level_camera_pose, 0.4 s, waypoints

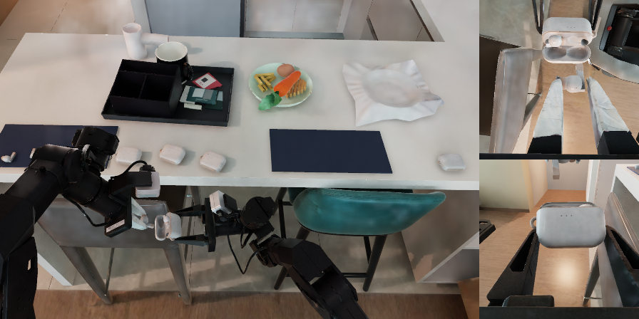R -122 733 371, -98 -10 -16, -16 0 99, 59. L -186 669 357, 45 89 9, 21 -1 -98, 23. Camera 751, 2 79 61, 100 -2 0
R470683343402490484484500599059 L454667339545589509521499402023

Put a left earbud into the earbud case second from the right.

R470682343402490484484499599019 L457670339544589507519499402000
